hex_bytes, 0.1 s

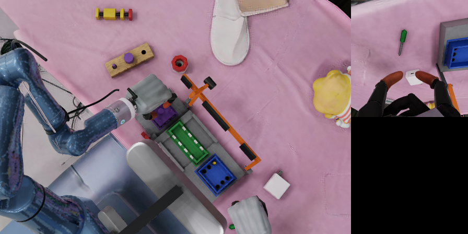R 184 1274 -58, 33 93 17, -51 2 86, 23, tips 28 104 113, 23 123 138, 4 69 73, -14 77 68, -33 79 67. L -41 1311 219, 15 97 -21, 76 2 65, 25, tips -18 95 116, -2 117 148, 7 71 81, 25 77 72, 45 80 77. Camera 1374, 0 99 15, 100 0 0

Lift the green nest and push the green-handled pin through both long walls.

8657E184F8247A9871B568008008008008008008008008008008008008008008007C17EE77E80B8037FD68F8077CA8527FC86381E800800800800800800800800800
